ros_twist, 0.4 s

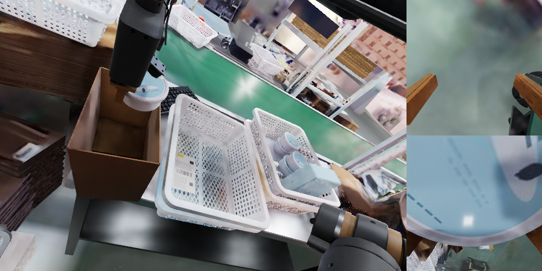R 608 -214 283, 13 -8 -99, -83 54 -15, 70. L 270 410 -401, 21 -1 -98, 0 -100 1, 72. Base. Head -49 54. Camera 330 -30 509, 33 -73 -60, -58 -66 48

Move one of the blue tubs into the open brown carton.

right_twist: {linear: {x: 0.034, y: 0.018, z: -0.213}, angular: {x: -0.01, y: -0.02, z: 0.03}}
right_gripper: {position: 0.059}
left_twist: {linear: {x: 0.000, y: 0.000, z: 0.000}, angular: {x: 0.00, y: 0.00, z: 0.00}}
left_gripper: {position: 0.072}
cmd_vel: {linear: {x: 0.000, y: 0.000}, angular: {z: 0.006}}
head: {pan: 0.00, tilt: 0.00}
